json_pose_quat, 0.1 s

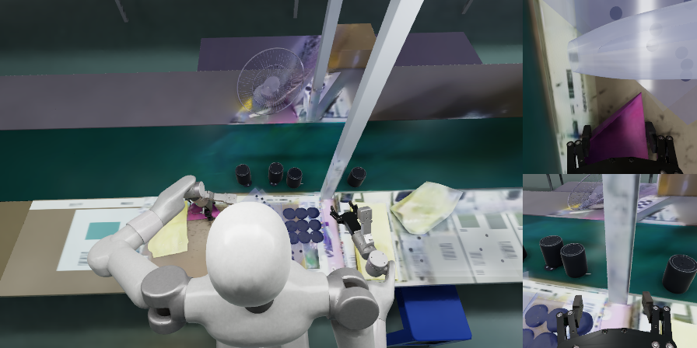R 366 -329 177, 94 24 -25, 25 -97 1, 71. L 428 213 19, 10 -15 -98, -99 -1 -10, 66. Camera -93 -13 1235, 50 0 -86, -1 -100 -1
{"right": {"position": [0.366, -0.329, 0.177], "rotation": [0.076, -0.785, -0.103, -0.606], "gripper": 0.071}, "left": {"position": [0.428, 0.213, 0.019], "rotation": [0.019, 0.706, -0.702, 0.091], "gripper": 0.066}}

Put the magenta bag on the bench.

{"left": {"position": [0.428, 0.214, 0.019], "rotation": [0.018, 0.706, -0.703, 0.090], "gripper": 0.060}}
